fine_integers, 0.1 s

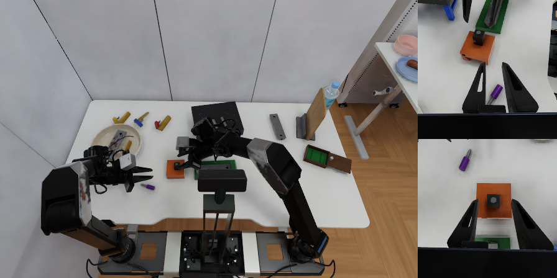R 279 121 85, -3 77 -63, 100 4 0, 48. L 218 228 99, 27 -84 -47, -95 -31 0, 25. Camera -133 22 853, 56 -1 -83, 0 -100 1
27874,12125,8461,-16536,-17231,-7801,4841,21817,22795,9898,18373,-13326,11047,2526

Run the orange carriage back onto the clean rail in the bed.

27749,12186,8465,-16494,-17228,-7843,4834,21832,22820,9906,18376,-13328,11044,2642
